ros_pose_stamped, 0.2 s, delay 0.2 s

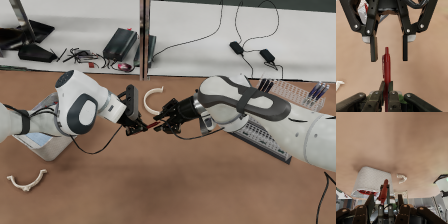R 488 -54 300, -4 77 -64, -100 -3 3, 44. L 492 -6 266, 1 -64 -77, -100 -2 1, 9. Camera -10 -6 1097, 57 -9 -82, -3 -100 9
right_pose: {position: {x: 0.4882, y: -0.0537, z: 0.3005}, orientation: {x: -0.646, y: 0.635, z: 0.312, w: 0.286}}
right_gripper: {position: 0.0435}
left_pose: {position: {x: 0.4918, y: -0.0059, z: 0.2658}, orientation: {x: 0.673, y: -0.656, z: 0.242, w: 0.242}}
left_gripper: {position: 0.0086}

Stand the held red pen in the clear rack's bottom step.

right_pose: {position: {x: 0.4933, y: -0.0517, z: 0.2969}, orientation: {x: -0.650, y: 0.632, z: 0.301, w: 0.296}}
left_pose: {position: {x: 0.4908, y: -0.0027, z: 0.2667}, orientation: {x: 0.673, y: -0.657, z: 0.241, w: 0.239}}
left_gripper: {position: 0.0001}
